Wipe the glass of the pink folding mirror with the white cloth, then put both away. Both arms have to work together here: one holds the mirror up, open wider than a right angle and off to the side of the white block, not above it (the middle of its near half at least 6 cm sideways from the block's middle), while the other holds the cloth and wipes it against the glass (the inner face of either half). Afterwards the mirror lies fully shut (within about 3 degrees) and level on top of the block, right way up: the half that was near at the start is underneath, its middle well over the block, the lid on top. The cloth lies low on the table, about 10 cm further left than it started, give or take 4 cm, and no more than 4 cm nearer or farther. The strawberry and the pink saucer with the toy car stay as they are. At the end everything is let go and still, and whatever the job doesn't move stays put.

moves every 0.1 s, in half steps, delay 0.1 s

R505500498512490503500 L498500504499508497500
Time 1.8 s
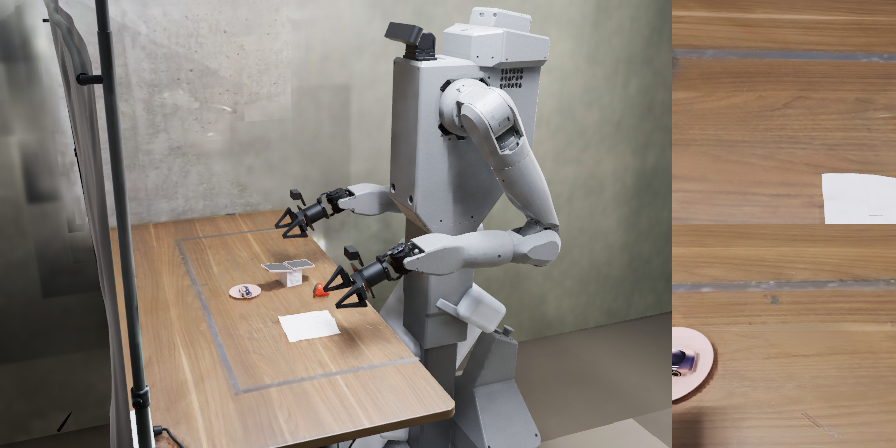C520 R455688750413538468466502594089e606676799 L497690634413538469466498594089e644675694

R509494495525480508500 L498502510497516492500
R510492497532474511500 L496502509495520491495
R513492501532472511500 L495500507495520491495
R514494497531472508500 L494500508495520491495
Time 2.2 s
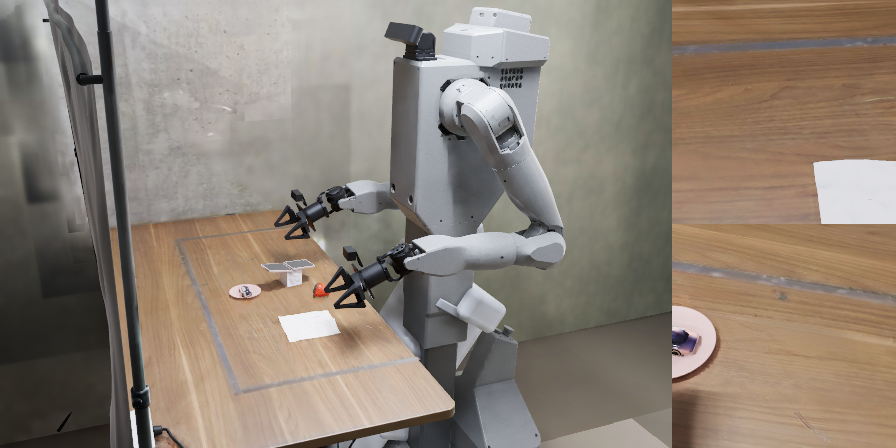C520 R456688749416540462453483587089e601674812 L496691636412542478476501597085e646675686

R514494497531472508500 L496500509495520491500
R512492496530474510500 L495500511495520491500
R512492496530474510500 L495500511495520491500
R513494495530472510500 L494500510495522491495
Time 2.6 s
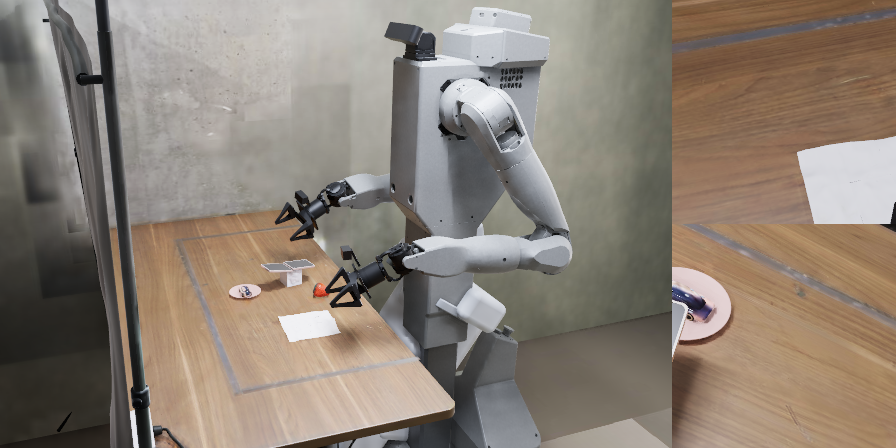C520 R458688748421544457441466573089e595670827 L496692637412546487488505599083e647675677

R513492495532472511500 L494500508495522491495
R512492496532472511500 L495500507493520491495
R513492495530472510500 L497502507493520491500
R511490494530472510500 L495502511495520491500
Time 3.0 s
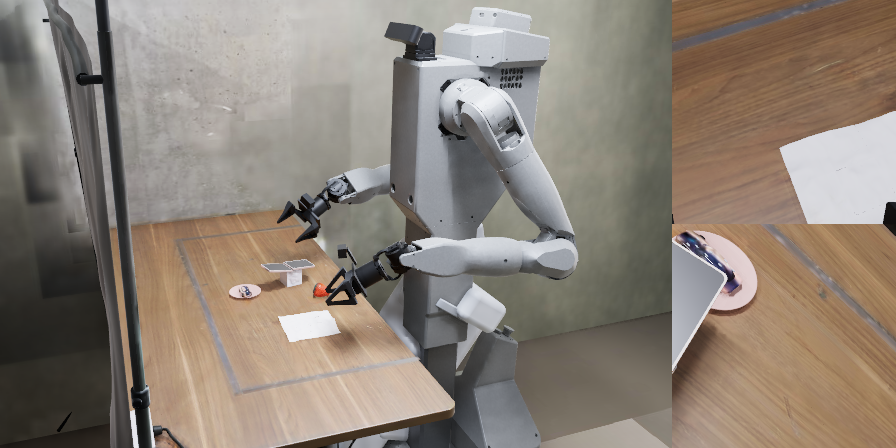C520 R462688748427549453432449552089e586664841 L495692639414550498502508600077e647674665

R510492496530472510500 L497502507495520491500
R507488492530472512500 L497502507495520491494
R505488493529472514500 L497502507493520491494
R507490492527472513500 L497502507493520491495
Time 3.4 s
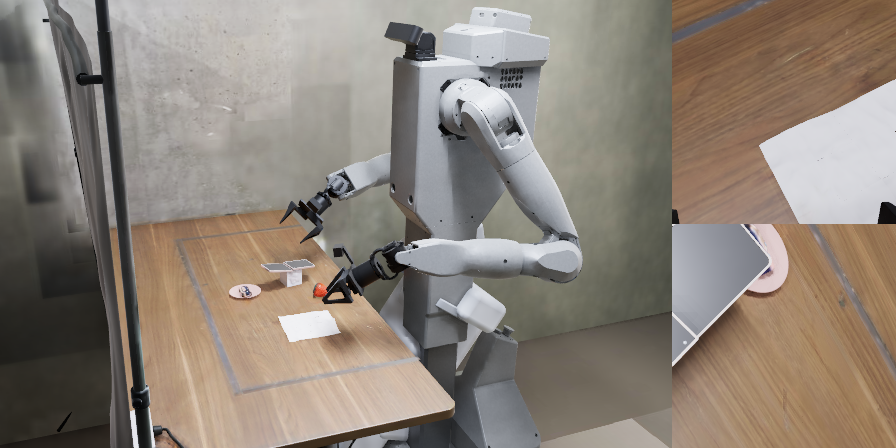C520 R465688747434557451427435523089e573655855 L494692640418556509518511598070e646672652

R507492494529470514500 L497502507495520491500
R507492492529470514500 L496502505495520491500
R507490492527470513500 L498502506494520489500
R507488492527470513500 L497502507494520489495
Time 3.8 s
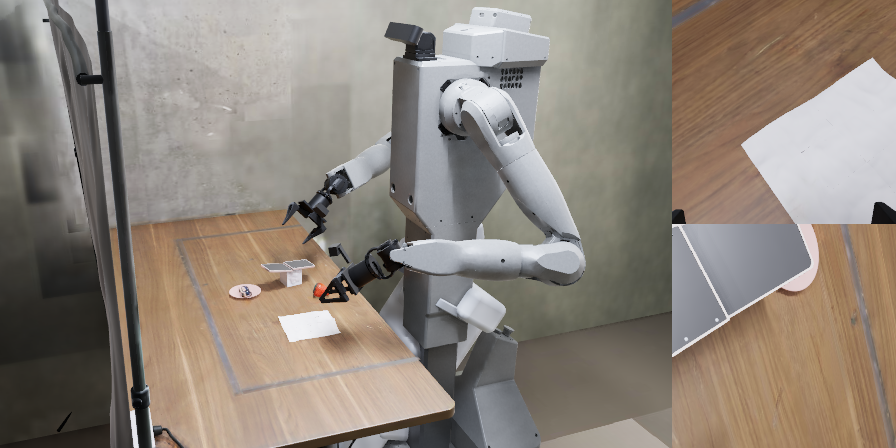C520 R467689746439562451430428495089e560647863 L493693642423561518532512594069e643669641

R507492492527470513500 L496500505495518491495
R506492492526470515500 L496500505494518493494
R504490491526470515500 L497502507495520491500
R506492492526468515500 L497502507493520491500e476476438
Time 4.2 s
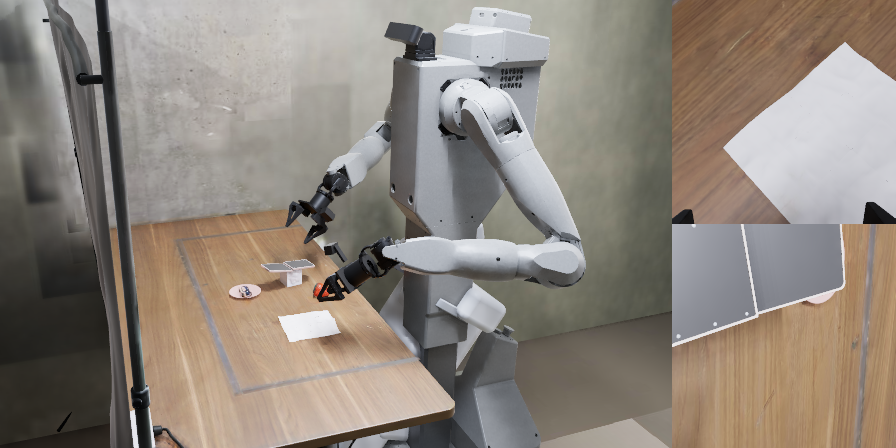C520 R469690746444568452440427468089e549639868 L493693644430566526545513588061e639666631

R506492492524468514500 L495500502493520491500
R503492493524470514500 L497500503493520491495
R506494492524470514500 L495498502495518491495
R505494489524468514500 L495500507495520491495
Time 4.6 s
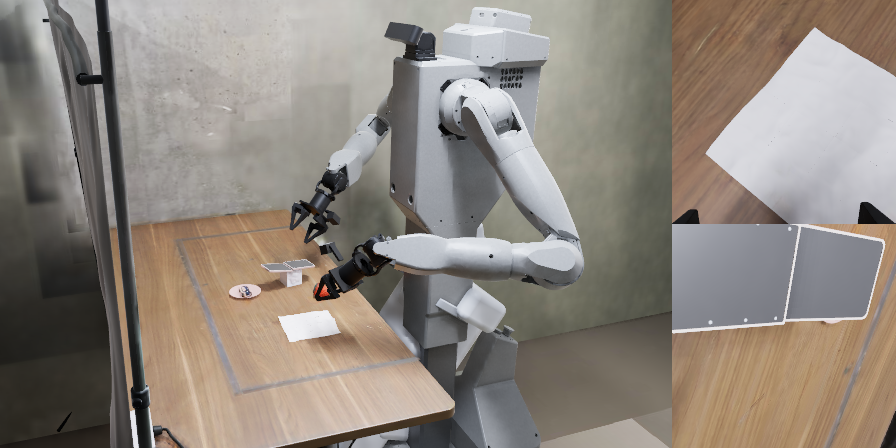C520 R471691745449572454455431443089e541634869 L492694645438571532557513581056e634662620

R506494490524468514500 L496500505495520491500
R504494491522468515500 L495500502492518493500
R506496490522468515500 L493498501494518493500
R507498492523468514500 L496498505495520491495
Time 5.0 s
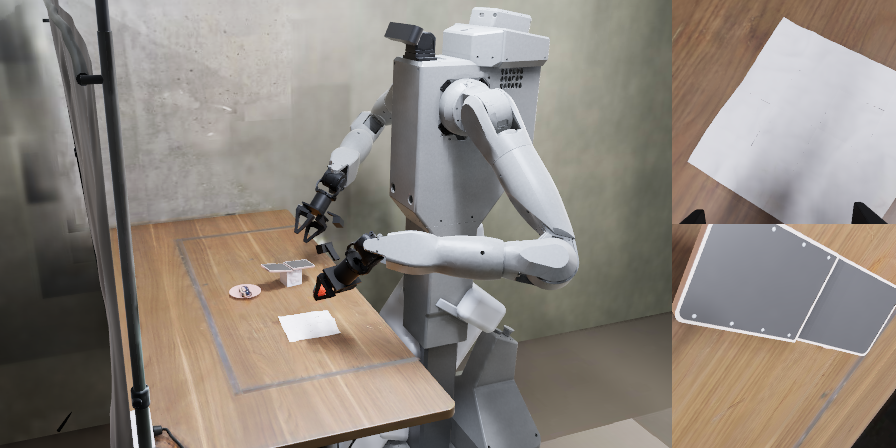C520 R473692744452576456475440424089e535631869 L491695647447576538568511573054e628658612

R508498490523468514500 L494498504494520493495
R506498490523468514500 L493496501494520493495
R508498490523470514500 L492498503494520493500
R506498490523470514500 L492498503494518493500
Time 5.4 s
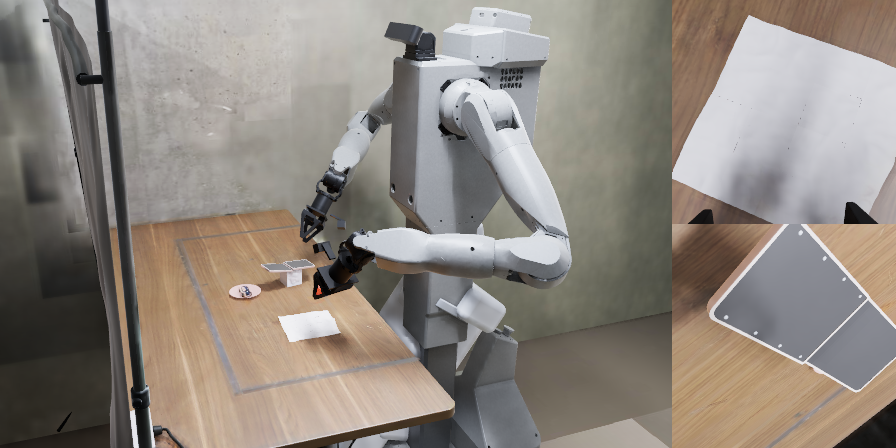C520 R475693744455579459497453412089e532631868 L491695648457580542578509562047e621655606

R506498490523468514500 L493496501494518493500
R509500489523468514500 L494496504494520493495
R509500489523468514500 L492498503494520493495
R509500489523468514500 L492496503494518493494
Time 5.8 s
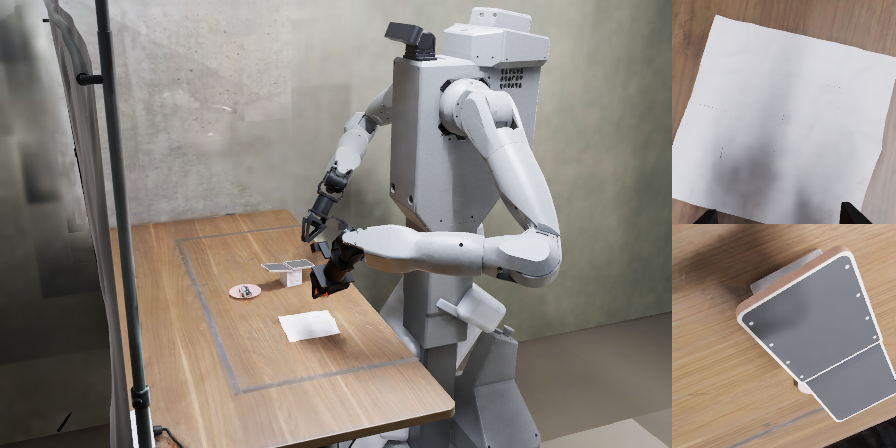C520 R477695743456582464520470407089e529632866 L491696650468583545586506551042e614652602

R509498489523468514500 L492496503494518493500
R507498488523470514500 L494498504495520491500
R509500489521468513500 L492498503495520491500
R510500487521468513500 L490496503494518493495
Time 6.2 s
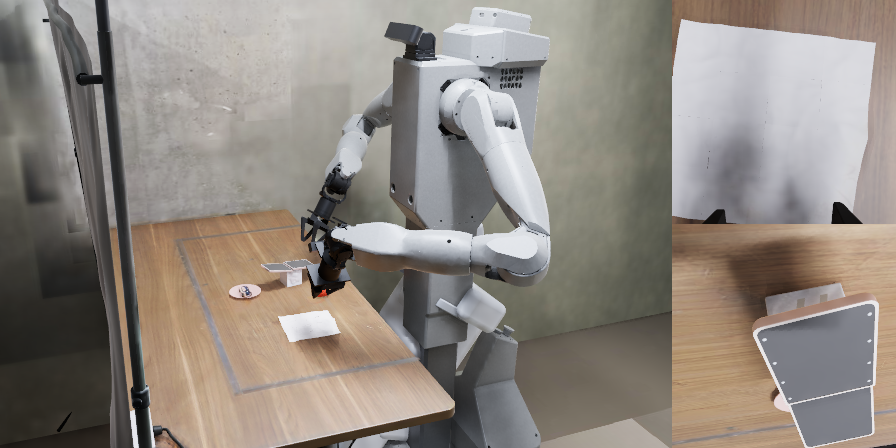C520 R479696743456584469542489410089e527634864 L490696651480587546592502538039e607650600

R508500490523468512500 L490494504493518495495
R505496489514482508500 L493496506497512497500
R500492489503494503500 L496496505
R501494492 L498498504
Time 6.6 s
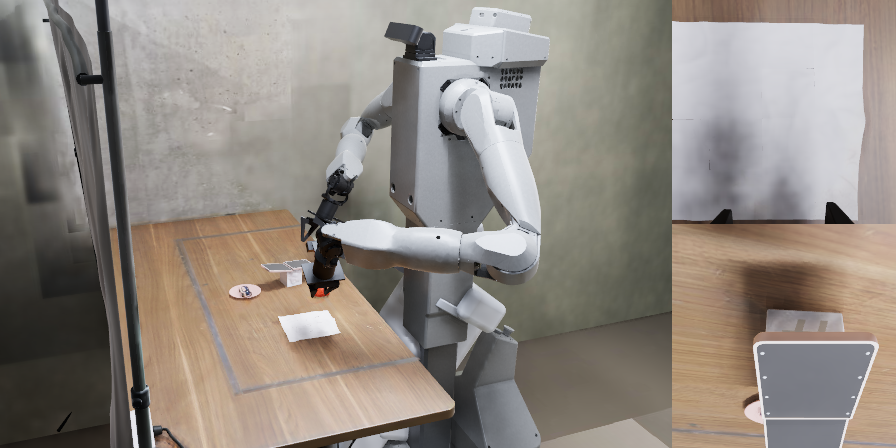C520 R480697742456586472554500416089e526635863 L489696650485588544595501531034e602649598

R502496496 L501502507
R502496496 L501502507
R502496496 L503502508
R502496496 L502500505
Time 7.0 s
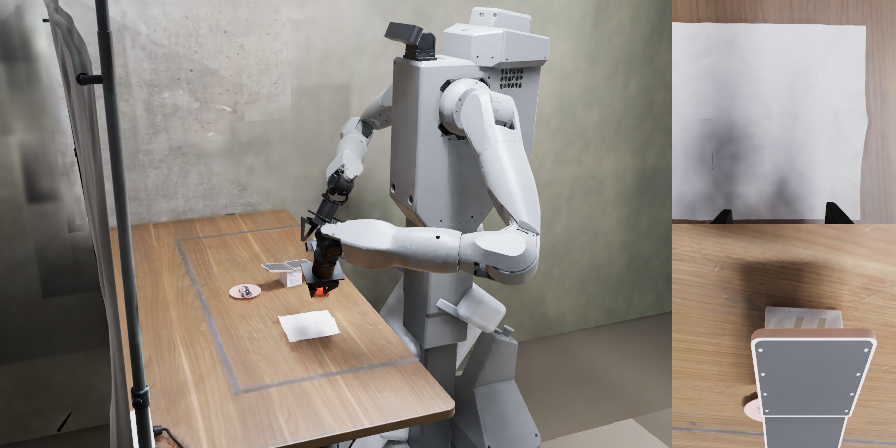C520 R480697742456585472554500416089e526636863 L489696650485588545595500531034e602649598

R501498498
R501498498
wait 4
R497516490 L514524514496500498500
R496532483 L525546530493502497500
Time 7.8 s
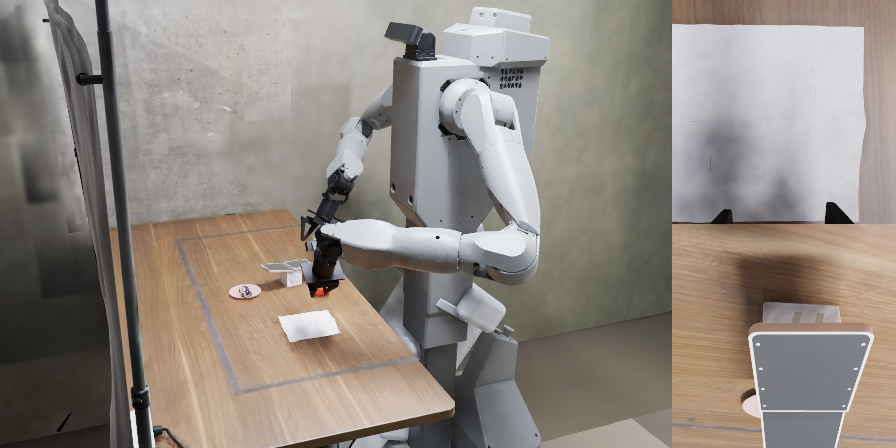C520 R480697741455585471554500416089e526637862 L489696650485589543595501531034e602650599

R495542476 L535558542491502496500
R497540481 L535560547493502497500
R493530484 L529554540492502499500
R492526488 L527552535493502497500
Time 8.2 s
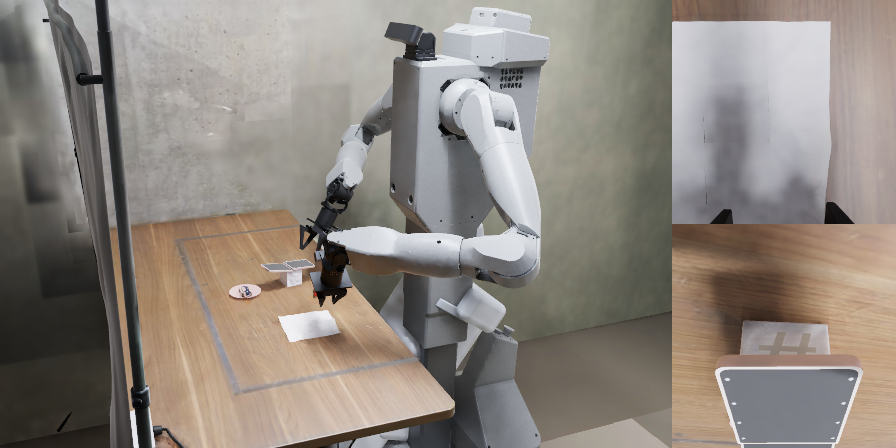C520 R479704737456585471554500416089e527642858 L496709658488592538596500529034e604653602

R490526492 L519554527
R490528492 L512556522498500499500
R492526493 L506550511
R493522495 L503538503
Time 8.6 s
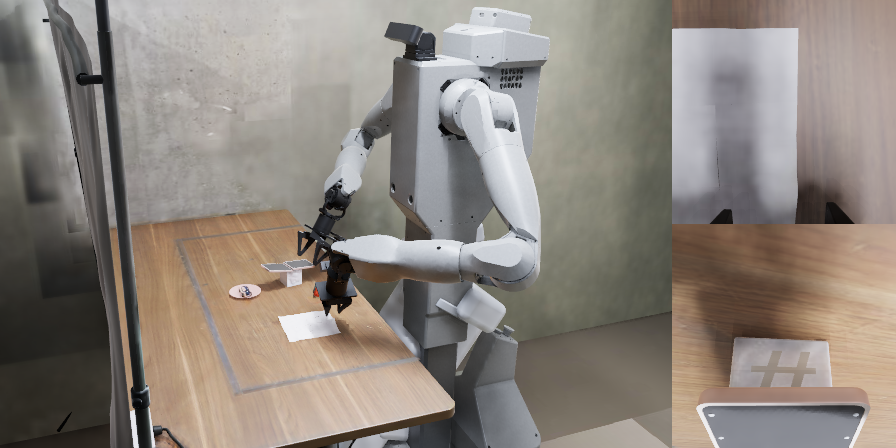C520 R477708736455585471554500416089e527645856 L499718663490593536596500529034e606656605

R493520495 L497526501
R493520495 L496524498
R494514498499500502460 L498514499499500502465
R498506499499500502460 L499508497499500502465
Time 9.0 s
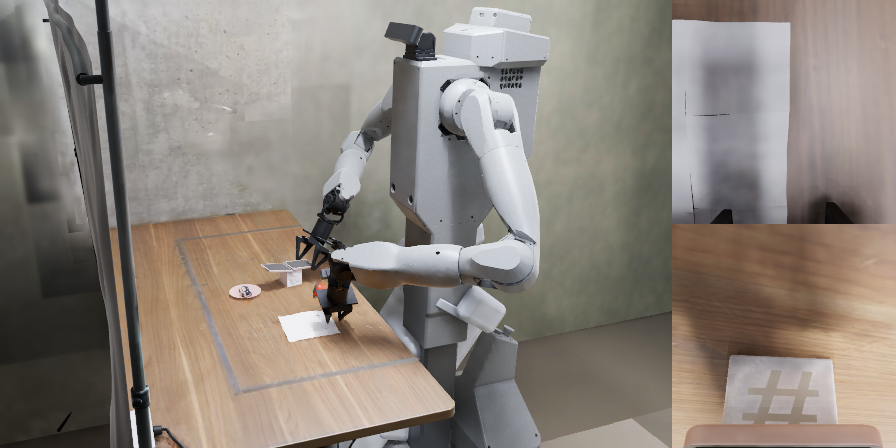C520 R476712735455585471554500416082e527647854 L499723663489593536596500529027e606658607

R499502502500500500460 L504506500499500497480
R501502503501500498460 L504512495499498497492
R501502503501500498460 L503510497498498499492
R502502501500500500460 L503508497498500499492
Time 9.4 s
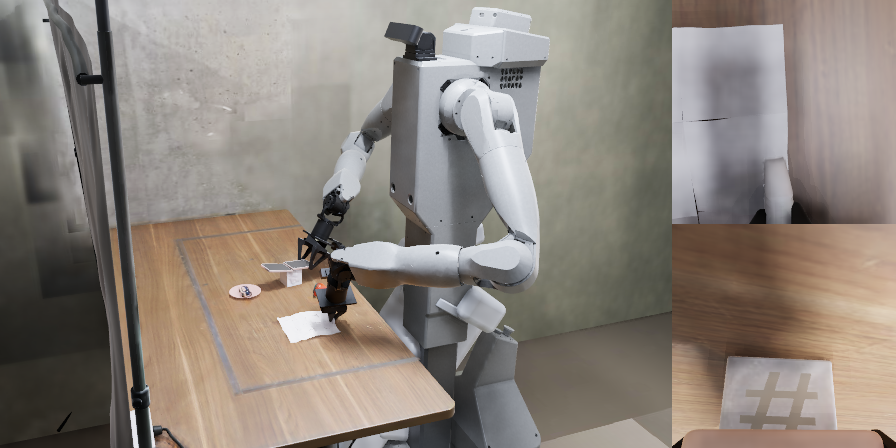C520 R476712735455585471555501416061e527647854 L498722664489593536596501528009e606658607

R502490501 L505492498
R500478500 L503476497
R502460501 L502448501
R497444501 L498424499
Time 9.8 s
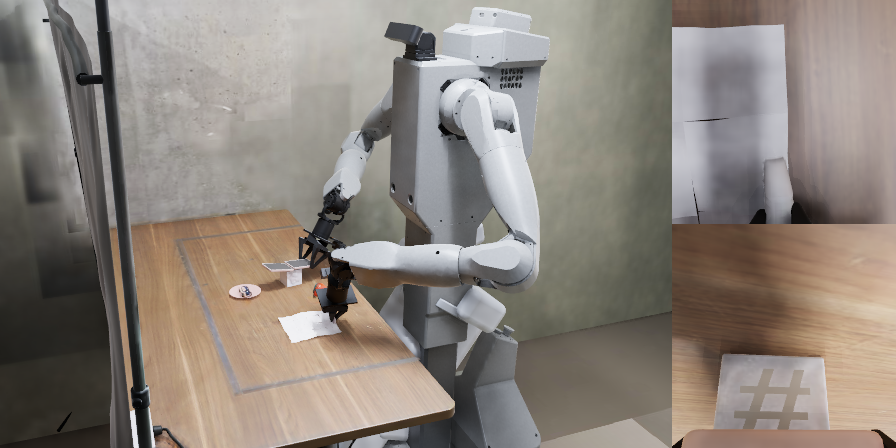C520 R477710734456585471555500416061e527647855 L500721664490593535596499528009e606657607

R496460500 L492440499
R497482501 L487466495
L493490497
L499496502
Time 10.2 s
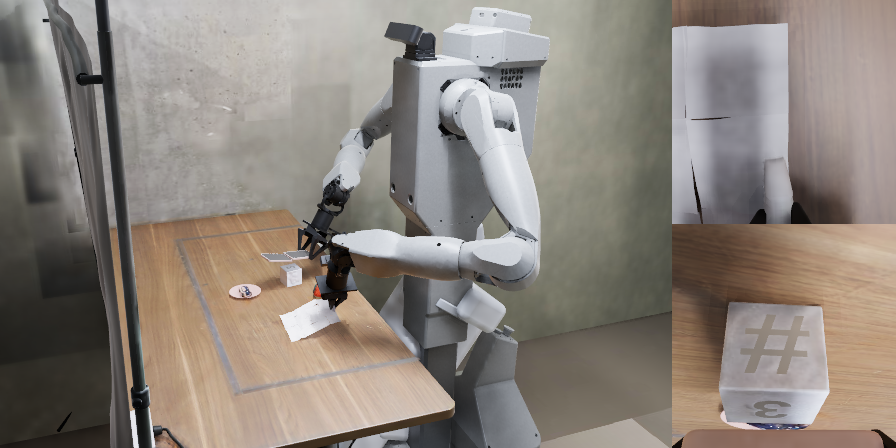C520 R476703734455584470555500416061e526645855 L499713664489593535596501528009e605655604

L499494502
L497494501
L498494499
L498496499
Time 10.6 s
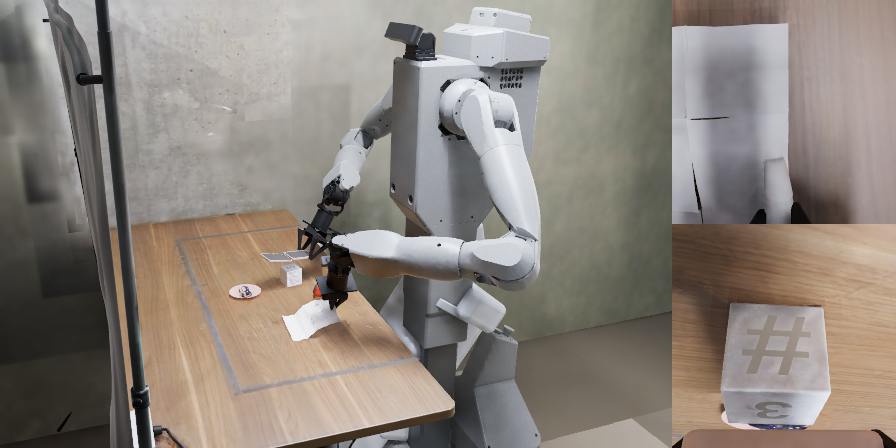C520 R476703734455584471555500416061e526645856 L499713664490593535596500528009e605655604

hold
hold
hold
R499488497500504500490 L496468498
R499474497500506500490 L493440497
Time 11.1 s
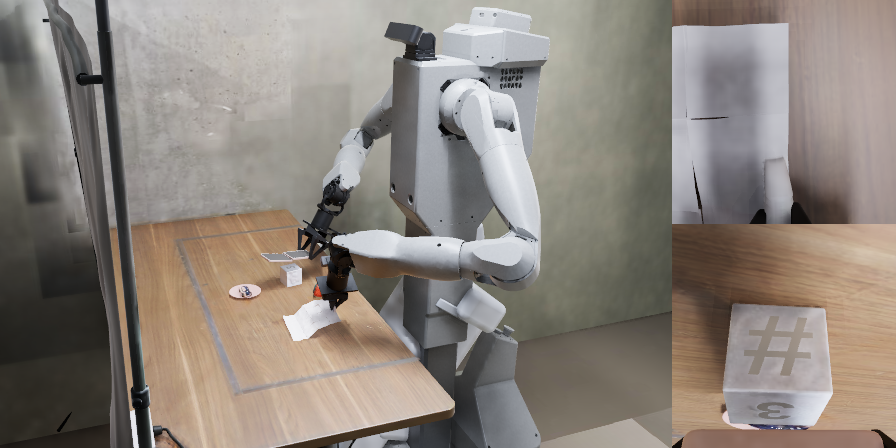C520 R476703735455585472554501416061e526645855 L500712664490593535596499528009e605654603

R501466492498506499490 L489424495
R502468479498508499490 L483420493
R503476471498508499490 L489424495
R503476462496508500490 L491428496
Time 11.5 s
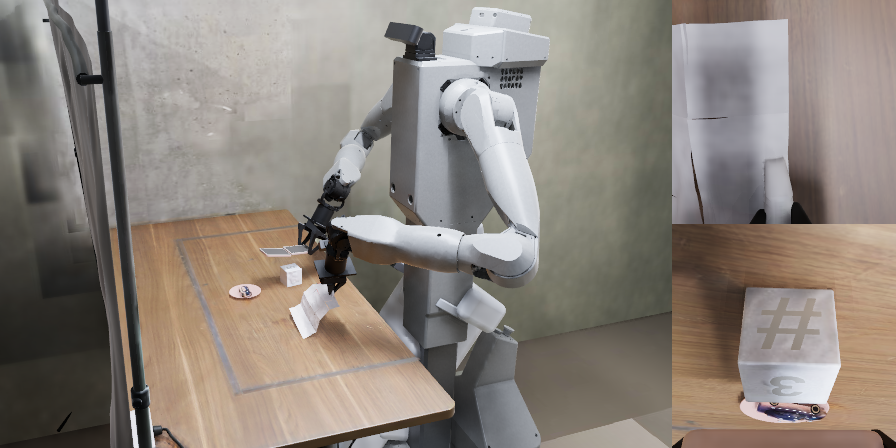C520 R476699734454585476548501412061e526648853 L498697664490593536596500528009e602651600

R501478460496508500490 L484426498
R500480459497510501490 L477424499
R500482459497508501490 L475428503e466492495
R500484457496508500490 L459442511e451502504
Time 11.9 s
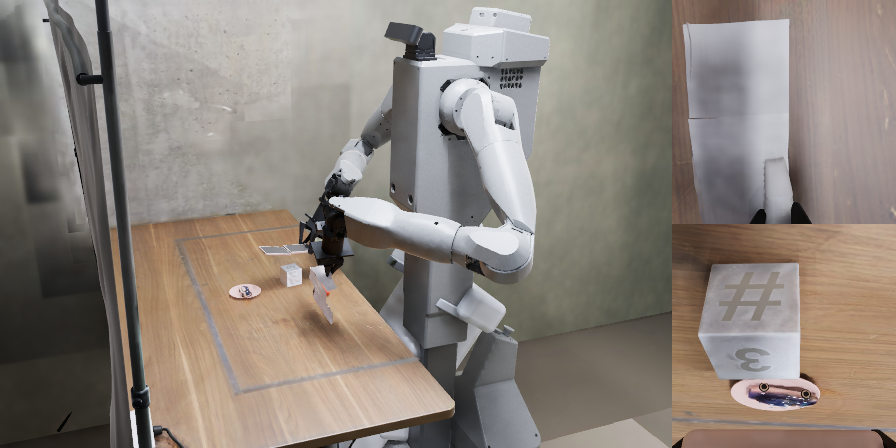C520 R477695727452585478543501410061e526655846 L495683663491593535596499528009e596648598

R499486461498508499490 L442456520
R498488462498508499490 L438464531
R500486457496508500490 L430470530500502504492
R500486459497510501490 L426480528
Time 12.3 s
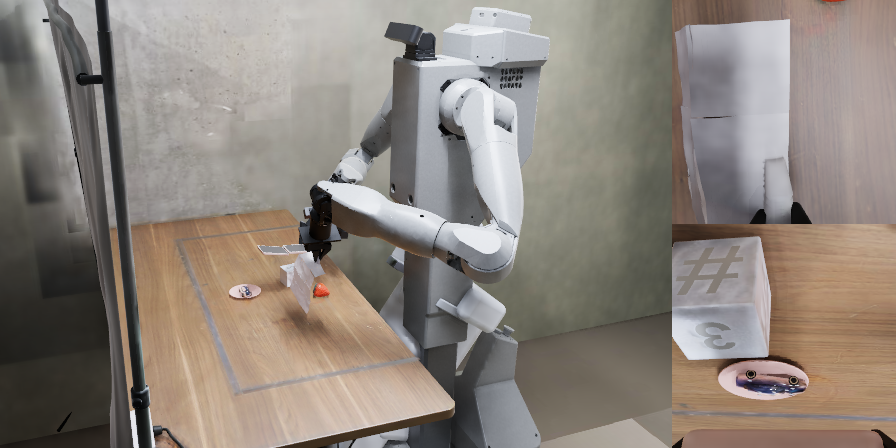C520 R477693722451585481539501408061e525660838 L487677667490593535596500528009e586649600

R501486461498508499490 L425486530
R502486458496508498490 L429486536e423492518
R499484461497510501490 L428484533e421486518
R499486461497510501490 L426482528501502503492
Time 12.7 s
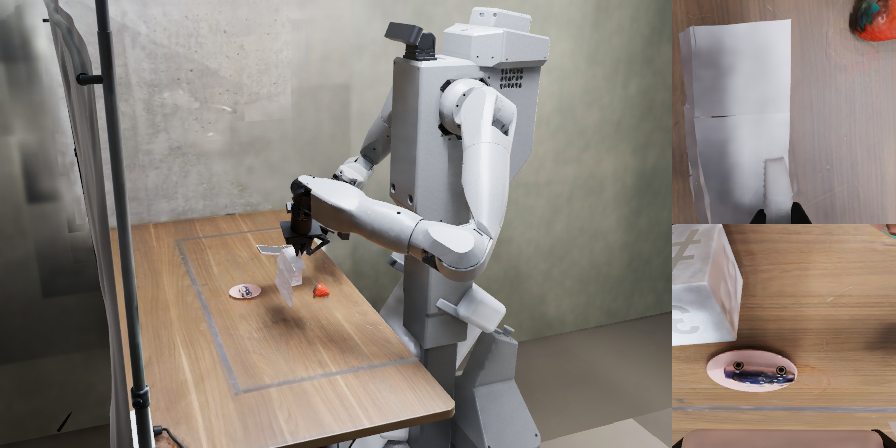C520 R477691716450585485531501405061e525667828 L473676673491593536596499526009e571649604

R502486458496508498490 L422480526
R500486459498508499490 L425482534
R499486461497508501490 L433486537
R501490472 L434488540e432484528
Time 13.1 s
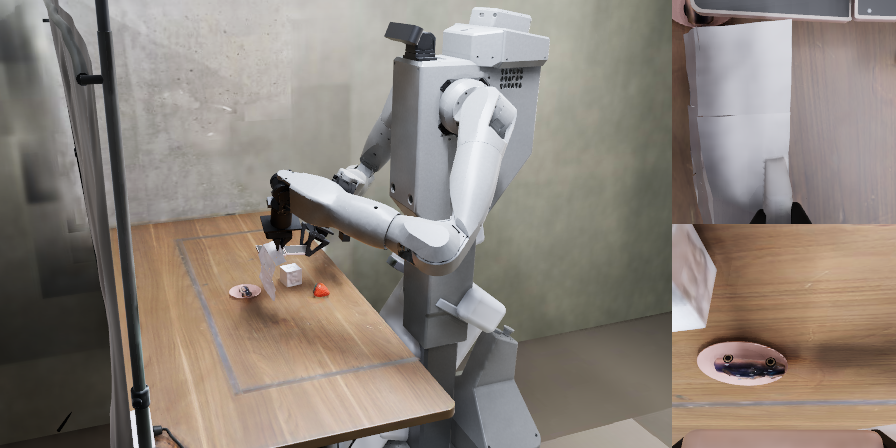C520 R477690709450586487526501403061e525671820 L459673678490593536596500527009e558647609

R499494487 L431490541e432480528
R496496498 L437490539
R496496500e488494504 L471502551
R496496500e486492503 L507520563
